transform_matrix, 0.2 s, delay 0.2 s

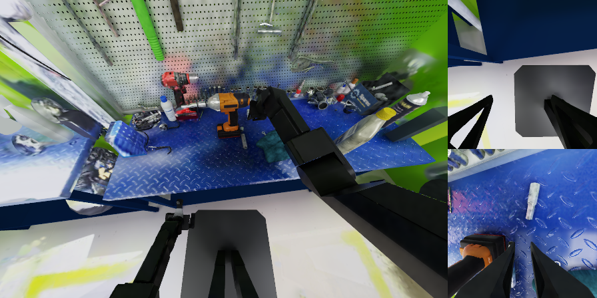R 666 -112 54, 22 31 -93, 6 -95 -30, 26. L 242 245 -257, 30 -1 -95, -1 -100 0, 99. Base. Camera 217 23 520, 50 0 -86, 0 -100 -1
right matrix: 0.972 0.064 0.225 0.666 -0.008 -0.952 0.305 -0.112 0.234 -0.299 -0.925 0.054; gripper: 0.026
left matrix: 0.954 -0.009 0.299 0.242 -0.007 -1.000 -0.007 0.245 0.299 0.004 -0.954 -0.257; gripper: 0.099
base: 0.000 0.000 0.000

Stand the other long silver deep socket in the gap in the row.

right matrix: 0.995 0.087 0.055 0.625 0.059 -0.918 0.393 -0.113 0.084 -0.388 -0.918 0.060
left matrix: 0.954 -0.009 0.301 0.242 -0.007 -1.000 -0.007 0.245 0.301 0.004 -0.954 -0.257
